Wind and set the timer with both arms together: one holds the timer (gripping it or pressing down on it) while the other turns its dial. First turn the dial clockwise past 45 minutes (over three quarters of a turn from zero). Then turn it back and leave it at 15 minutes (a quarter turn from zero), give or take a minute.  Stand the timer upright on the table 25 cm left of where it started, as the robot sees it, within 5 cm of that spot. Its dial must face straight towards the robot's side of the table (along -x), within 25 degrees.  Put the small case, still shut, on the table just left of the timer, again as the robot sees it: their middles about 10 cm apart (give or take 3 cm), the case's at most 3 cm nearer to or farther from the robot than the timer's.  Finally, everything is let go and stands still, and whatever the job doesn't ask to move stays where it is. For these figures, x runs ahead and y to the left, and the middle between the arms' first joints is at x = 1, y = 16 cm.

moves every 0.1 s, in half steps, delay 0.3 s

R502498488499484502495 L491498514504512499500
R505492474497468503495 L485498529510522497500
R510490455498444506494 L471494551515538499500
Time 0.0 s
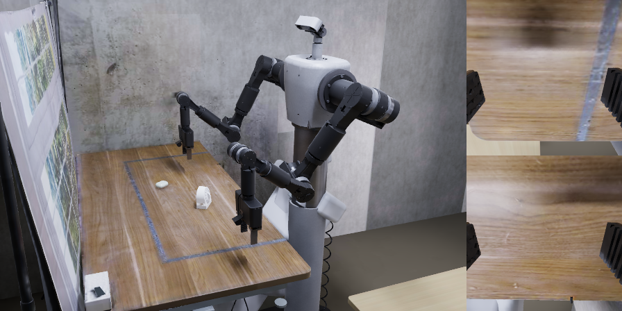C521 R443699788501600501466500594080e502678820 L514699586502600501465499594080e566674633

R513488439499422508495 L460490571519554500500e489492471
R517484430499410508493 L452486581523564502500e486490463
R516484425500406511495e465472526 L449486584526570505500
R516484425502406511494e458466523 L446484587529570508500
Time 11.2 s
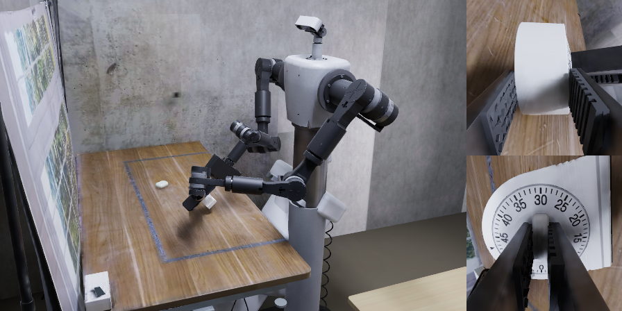C521 R474698677438575478570566525009e548676767 L468698668499545589571437533033e555662607

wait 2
R500500500511486506492
R500500500522472510492
R497500501541450517492e404498530
R496498501556432522492e378488533
R484490503562424529492
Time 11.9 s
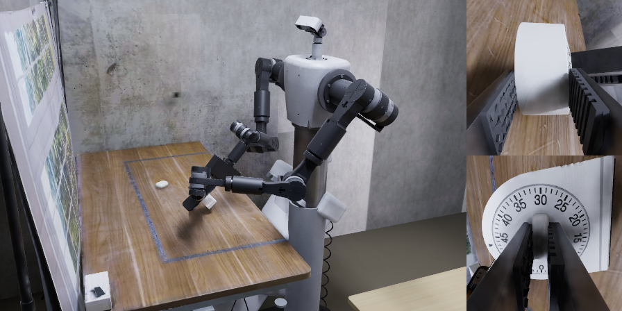C521 R474698677437575477566566535009e544676769 L468698668499545589571437533033e555662607

R489492502565424527492
R489494500565422527492
R490494499565422527492e402454514
R490494503563422527492e407448509
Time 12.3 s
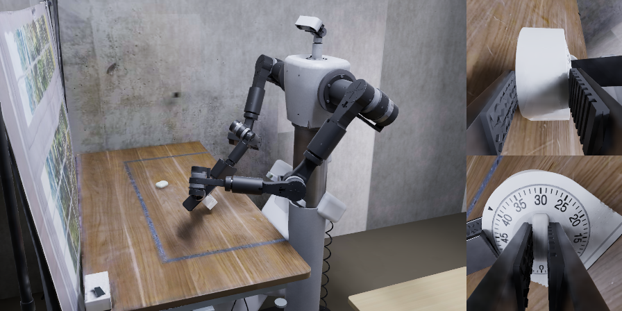C521 R475699677439575477525546585009e525673774 L469698668499546589571437533033e555662607

R489492500565422527492
R489494500562424529492
R492492499565420527492
R491492501565422527492
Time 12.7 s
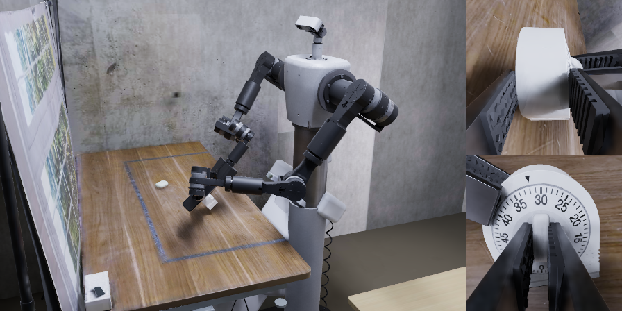C521 R475699677439576477462498592009e506665776 L469698668499546589571437533033e555662607

R489492500563422527492
R489494500563422527492
R491494501565422527492e464444489
R492492499555434524492e474454489
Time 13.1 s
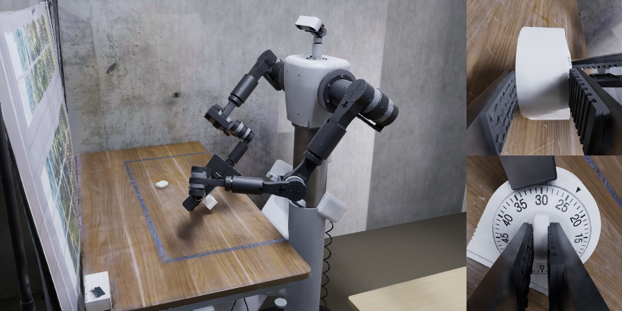C521 R474699677439576477423451541009e493653775 L468698668499546589571438533033e555662607

R494494498544446520492
R496496499531460513492
R496496499520476509492
R496496499511488506492
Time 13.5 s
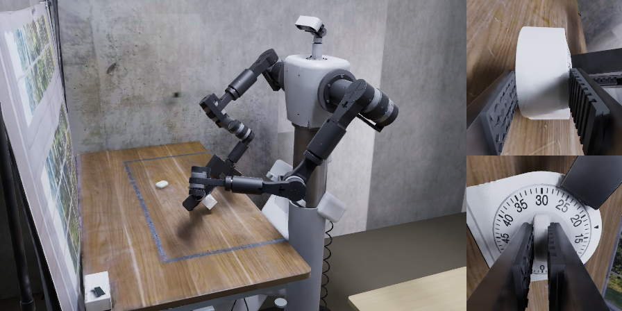C521 R474698677439576477430435471009e486642773 L468698668499546589571438533033e555662607

hold
Re503508503
Re503508503
hold
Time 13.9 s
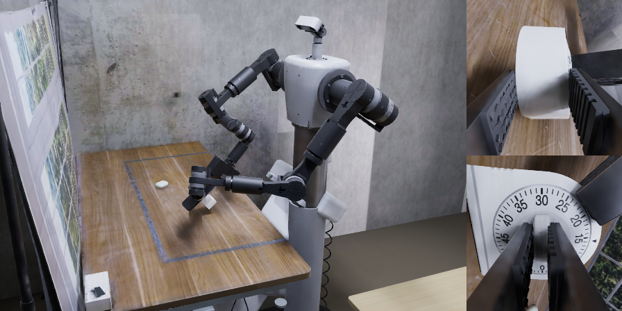C521 R473698677438575477440436451009e484637772 L468698668499546589571438533033e555662607

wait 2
R500500500494506498492
R500500500489514496492
R502500501492508497492
hold
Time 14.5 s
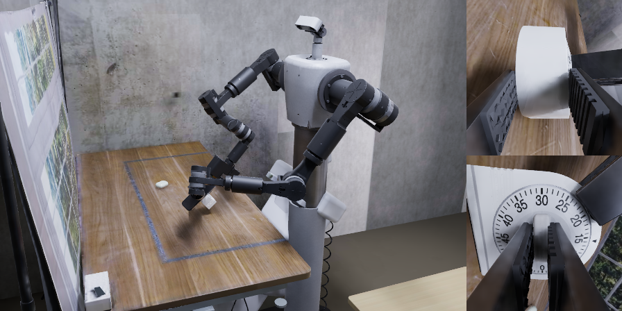C521 R473698677438575477440436452009e484638772 L468697668498546589571438533033e555662607

hold
hold
hold
R500500500500500500518
